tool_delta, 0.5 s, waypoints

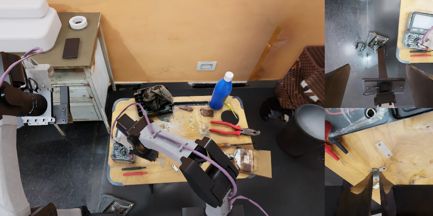R -27 807 231, -1 100 2, 37 -1 93, 9. L -311 544 270, 0 89 46, 100 -3 4, 87. Camera 847, 1 87 49, 100 -1 0

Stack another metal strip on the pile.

R443506489500501549491 L500500500
